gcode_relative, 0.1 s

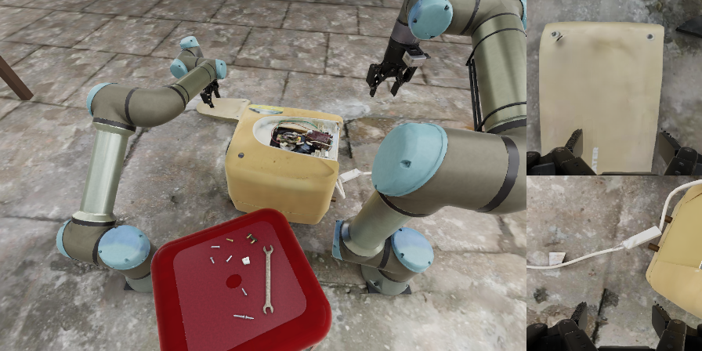R 451 -377 399, -1 0 -100, -17 99 0, 70. L 837 271 82, -1 -22 -97, -97 25 -5, 80. Camera -271 1 888, 61 1 -79, 1 -100 -1

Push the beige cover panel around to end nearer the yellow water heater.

T1 G91 G1 X0.0 Y0.0 Z0.0 A0.0 B0.0 C0.0 S70.2
T2 G91 G1 X13.3 Y26.5 Z-4.5 A2.0 B-0.6 C-0.3 S80.4
